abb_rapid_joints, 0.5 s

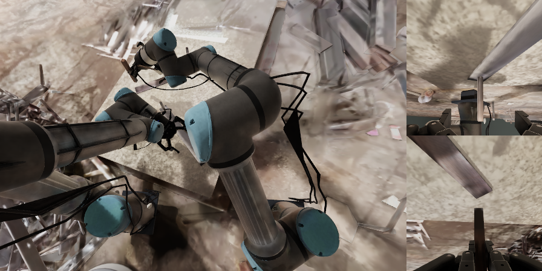R joints 121 -38 65 -154 -55 -36, 622 402 144, 13 75 -65, -98 18 1, 17. L joints 72 -79 137 -124 -151 117, 279 112 93, -45 -77 -45, 86 -50 0, 88. Camera 60 -7 758, 37 6 -93, 6 -100 -5
T_ROB_R: MoveAbsJ [120.9,-38.2,64.7,-154.0,-54.9,-36.2], vmax, fine, tool0;
T_ROB_R: g_MoveTo 16.6;
T_ROB_L: MoveAbsJ [72.4,-79.2,137.4,-124.5,-150.5,116.7], vmax, fine, tool0;
T_ROB_L: g_MoveTo 87.6;

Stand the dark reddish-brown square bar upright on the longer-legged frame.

T_ROB_R: MoveAbsJ [121.2,-37.9,64.4,-154.8,-54.8,-36.5], vmax, fine, tool0;
T_ROB_R: g_MoveTo 0.0;
